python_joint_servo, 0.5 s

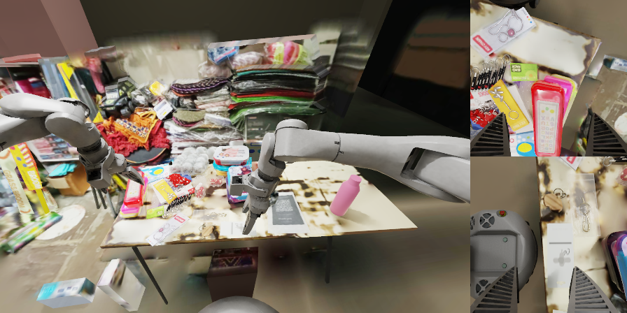R joints 21 -38 -84 -119 33 -77 42, 421 -14 110, 1 21 -98, 100 -2 0, 78. L joints 5 75 40 -89 32 -61 -74, 524 460 179, 24 9 -97, -34 94 0, 119. Base. Camera 54 26 683, 80 0 -60, 0 -100 1
right.servo_j([0.365, -0.663, -1.464, -2.076, 0.568, -1.338, 0.740])
right.gripper.move(0.078)
left.servo_j([0.094, 1.312, 0.694, -1.548, 0.552, -1.058, -1.292])
left.gripper.move(0.119)
base.move(0.000, 0.000, 0.000)

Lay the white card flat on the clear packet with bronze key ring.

right.gripper.move(0.080)
base.move(0.022, -0.003, -0.004)
